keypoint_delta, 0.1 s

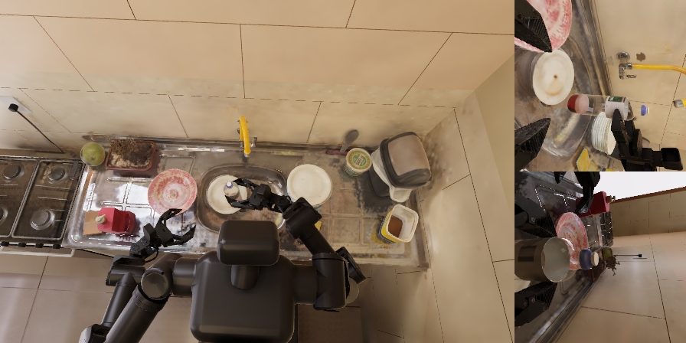R -117 1141 394, -90 26 36, 37 0 93, 60. L -273 1206 300, 70 28 65, 69 -6 -72, 94. Camera 1337, 0 92 38, 100 0 0

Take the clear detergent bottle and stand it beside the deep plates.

R479502482513500527480500453 L543493530509506462529497490
